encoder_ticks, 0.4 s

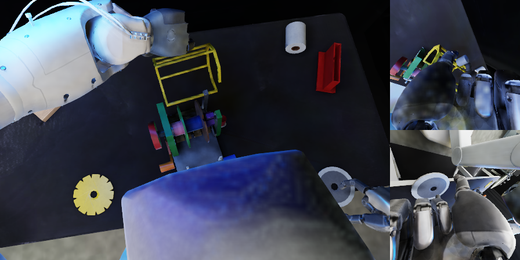R joints 67 -116 -42 118 -97 -31 10, 117 -372 43, 1 41 -91, -93 34 14, 65, tips -55 -58 204, -55 -137 203, -26 -75 100, -5 -78 94, 13 -85 83. L joints 123 -27 -44 86 -126 -17 17, 545 44 243, 55 0 -84, 18 -98 12, 36, tips -45 74 197, -45 118 198, -25 76 99, -4 79 94, 15 84 84. Camera 175 37 814, 25 -3 -97, -13 -99 0
2814,729,1574,3390,942,1699,2159,65,-55,-58,204,-55,-137,203,-26,-75,100,-5,-78,94,13,-85,83,3452,1739,1550,3022,616,1858,2241,36,-45,74,197,-45,118,198,-25,76,99,-4,79,94,15,84,84

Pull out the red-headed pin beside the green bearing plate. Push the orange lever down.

2786,751,1742,3469,1056,1805,2226,64,-55,-57,204,-55,-137,203,-26,-75,100,-5,-78,94,13,-85,83,3508,1676,1560,3097,653,1874,2256,40,-46,73,197,-45,119,198,-25,76,99,-4,79,94,15,84,84
